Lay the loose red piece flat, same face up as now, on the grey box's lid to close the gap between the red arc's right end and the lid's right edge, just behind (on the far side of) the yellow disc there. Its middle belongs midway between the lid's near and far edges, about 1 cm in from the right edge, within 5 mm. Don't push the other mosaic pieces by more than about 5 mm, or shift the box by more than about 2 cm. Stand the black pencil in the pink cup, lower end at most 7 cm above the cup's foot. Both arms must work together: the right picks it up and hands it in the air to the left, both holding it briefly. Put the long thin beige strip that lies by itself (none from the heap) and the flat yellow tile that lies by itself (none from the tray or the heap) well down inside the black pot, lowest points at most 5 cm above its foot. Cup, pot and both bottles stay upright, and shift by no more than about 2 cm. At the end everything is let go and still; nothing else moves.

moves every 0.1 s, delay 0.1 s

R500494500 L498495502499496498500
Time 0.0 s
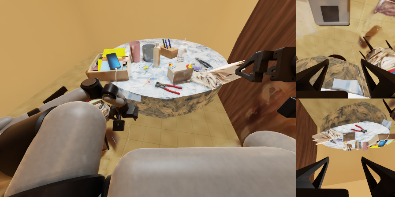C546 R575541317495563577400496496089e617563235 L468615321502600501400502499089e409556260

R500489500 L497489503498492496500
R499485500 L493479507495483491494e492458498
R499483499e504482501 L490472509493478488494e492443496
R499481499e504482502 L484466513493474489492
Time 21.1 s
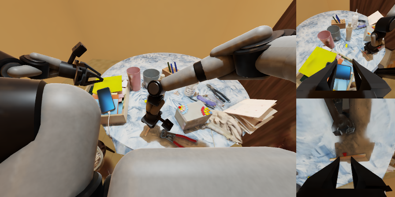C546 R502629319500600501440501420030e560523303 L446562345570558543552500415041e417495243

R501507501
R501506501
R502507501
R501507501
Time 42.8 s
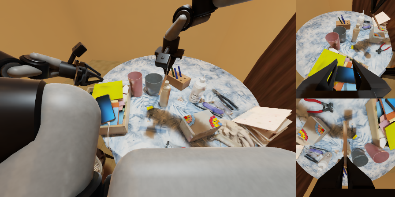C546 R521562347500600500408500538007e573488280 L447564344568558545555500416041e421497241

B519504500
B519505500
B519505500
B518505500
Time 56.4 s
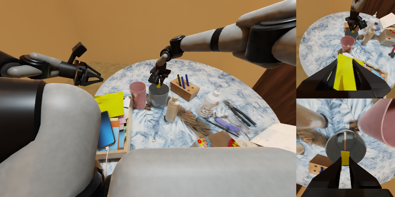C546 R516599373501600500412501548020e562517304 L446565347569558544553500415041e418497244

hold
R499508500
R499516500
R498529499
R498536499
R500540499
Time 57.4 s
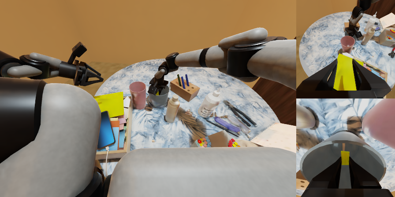C546 R515619373501600500412501547020e559528307 L446565347569558544553500415041e418497244

R500520499
R499509499
R500503500
R500501500501501501514
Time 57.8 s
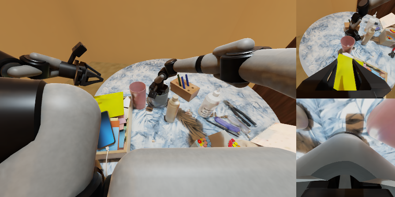C546 R515625372501600499412501547020e557532308 L446565347569558544553500415041e418497244

R501501501501501501506
hold
R502501500
hold
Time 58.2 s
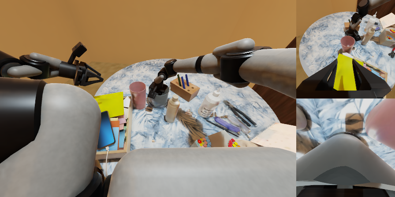C546 R514625372500600500412500547025e557532308 L446565347569558544553500415041e418497244

R502500501
hold
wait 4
R500491500
R500482500
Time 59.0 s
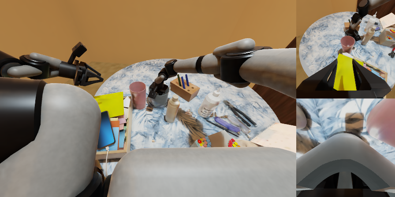C546 R515626373500600500412500547025e558532308 L446565347569558544553500415041e418497244

R501471500
R502463502
R502455502500506501500
R501449501499511503500
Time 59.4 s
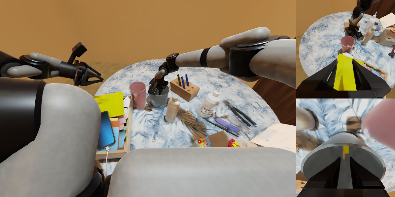C546 R515615372499600500413499549025e561525306 L446565347569558544553500415041e418497244

R508446498499516504500
R514447495500519505500
R533463485500519505500
R548480476499519505500
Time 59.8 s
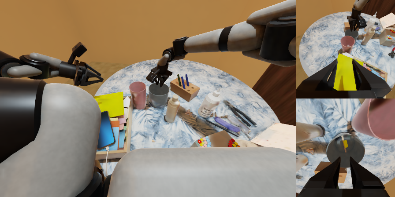C546 R517596370492600500426494567025e569513300 L446565347569558544553500415041e418497244

R557490472498520505500
R559492471499521505500
R556490470500520506500
R555488470500520507500
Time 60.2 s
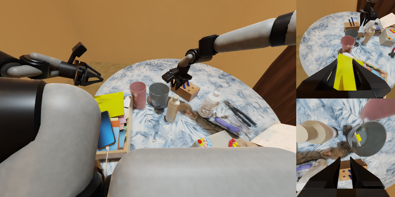C546 R538593357485599500448491585025e586504286 L446565347569558544553500415041e418497244

R556490470499520507500
R556491470499520506500
R555491470500520506500
R554490469500520506500
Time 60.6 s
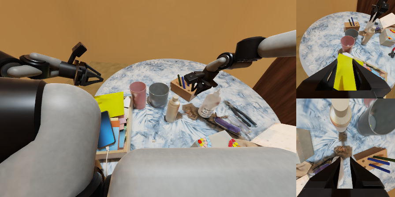C546 R561591344477597504474490596025e599500267 L446565347569558544553500415041e418497244

R555491469499521507500
R554491469500520507500
R553492468499520507495
R552492467499520507495
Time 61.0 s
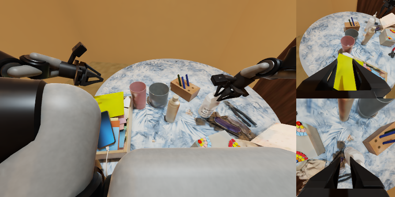C546 R583589331471595511503489599024e606500247 L446565347569558544553500415041e418497244

R546500472499519507500
R540509476499519507500
R526527483499519507500
R516541489499520507500
